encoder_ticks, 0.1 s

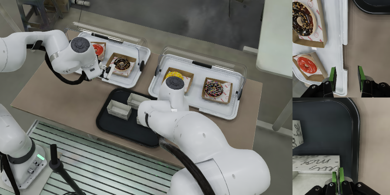R joints 19 -19 18 -155 19 142 25, 318 -152 49, 0 13 -99, -1 -99 -13, 7. L joints -26 -17 0 -148 28 142 41, 445 247 101, 31 17 -94, -95 -5 -32, 48. Camera -245 -293 1142, 52 19 -84, 35 -94 0
2266,1836,2255,280,2261,3658,2334,7,1757,1857,2048,366,2364,3658,2509,48

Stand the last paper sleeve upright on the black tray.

2248,1858,2281,299,2212,3644,2380,8,1787,1868,2073,353,2500,3722,2650,48
